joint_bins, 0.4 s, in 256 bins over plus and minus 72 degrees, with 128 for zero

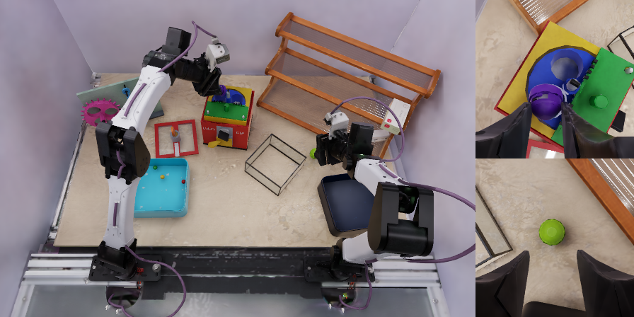R joints -7 84 40 1 -21 -18, 365 -297 78, 71 28 -65, 36 -93 0, 51. L joints -17 132 133 -49 40 37, 516 53 212, 31 -76 -57, -93 -36 -2, 32. Camera -155 3 963, 48 -2 -88, 0 -100 2

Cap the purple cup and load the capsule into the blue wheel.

128 128 128 128 128 128 148 127 126 122 133 128 127 0
